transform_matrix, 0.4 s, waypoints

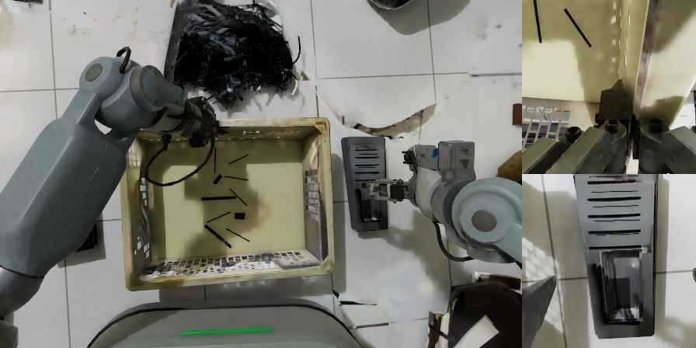R 297 -334 146, 14 1 -99, 5 -100 0, 93. L 405 0 108, -5 -50 -87, 100 3 -7, 2. Camera 293 14 886, 3 -11 -99, -1 -99 11
right matrix: 0.989 0.046 0.141 0.297 0.045 -0.999 0.011 -0.334 0.141 -0.005 -0.990 0.146; gripper: 0.093
left matrix: -0.064 0.997 -0.049 0.405 0.868 0.032 -0.496 0.000 -0.493 -0.074 -0.867 0.108; gripper: 0.002

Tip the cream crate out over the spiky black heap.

right matrix: 0.989 0.047 0.140 0.297 0.046 -0.999 0.012 -0.334 0.141 -0.006 -0.990 0.146; gripper: 0.094
left matrix: 0.038 0.992 0.116 0.412 0.867 0.025 -0.497 -0.001 -0.496 0.120 -0.860 0.201; gripper: 0.000
